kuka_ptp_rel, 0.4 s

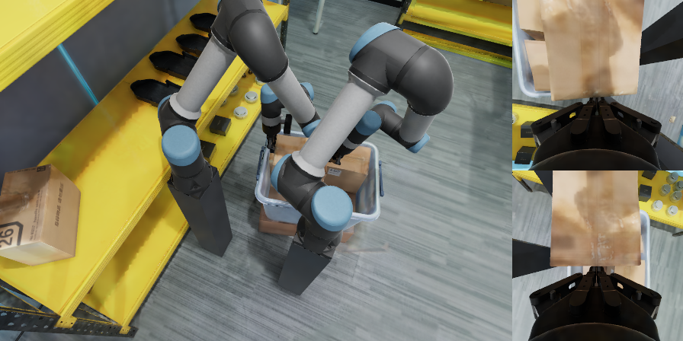R joints -203 -52 116 32 77 51, 354 -190 -3, -2 26 -97, 96 26 5, 1. L joints -228 -53 114 29 103 -153, 292 48 -1, -16 -15 -98, -95 -26 19, 1. Camera -393 -201 1076, 45 21 -87, 43 -90 0

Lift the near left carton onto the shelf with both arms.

R: PTP_REL {A1 2.70, A2 -9.41, A3 -2.80, A4 11.69, A5 -1.71, A6 5.62}
R: GRIP(0.0)
L: PTP_REL {A1 5.49, A2 -8.22, A3 -3.67, A4 13.02, A5 0.59, A6 8.60}
L: GRIP(0.1)
